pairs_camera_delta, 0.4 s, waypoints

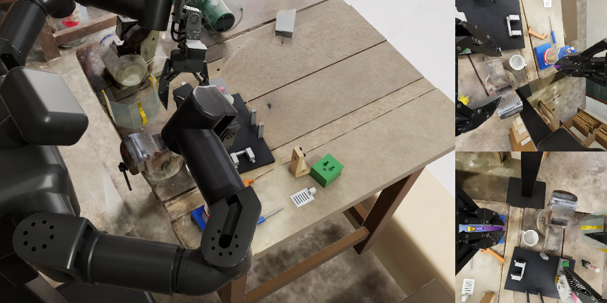R -63 34 1202, -15 43 89, 80 -47 36, 10. L -124 -113 1298, -12 92 38, -96 -2 -27, 84. Camera 1211, 0 -55 -84

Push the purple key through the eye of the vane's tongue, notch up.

R: position x=+6 y=+6 z=+6 rotation rx=+0.4 ry=+1.0 rz=+2.4 grip=-10 | L: position x=+0 y=+0 z=+0 rotation rx=+0.0 ry=+0.0 rz=+0.0 grip=+1
